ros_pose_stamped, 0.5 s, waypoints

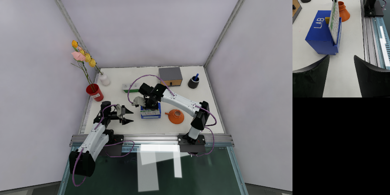R 174 -16 188, -1 27 -96, -100 -3 0, 3. L 141 134 139, 12 -97 -20, -99 -12 -2, 59. Camera -170 0 962, 50 3 -87, 0 -100 -3
right_pose: {position: {x: 0.1740, y: -0.0159, z: 0.1883}, orientation: {x: -0.709, y: 0.692, z: 0.100, w: 0.095}}
right_gripper: {position: 0.0030}
left_pose: {position: {x: 0.1413, y: 0.1337, z: 0.1391}, orientation: {x: 0.578, y: -0.518, z: 0.476, w: 0.414}}
left_gripper: {position: 0.0594}

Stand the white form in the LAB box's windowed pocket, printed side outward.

right_pose: {position: {x: 0.1777, y: -0.0041, z: 0.1579}, orientation: {x: -0.702, y: 0.700, z: 0.082, w: 0.098}}
right_gripper: {position: 0.0000}
left_pose: {position: {x: 0.1414, y: 0.1338, z: 0.1389}, orientation: {x: 0.579, y: -0.515, z: 0.475, w: 0.417}}
left_gripper: {position: 0.0597}
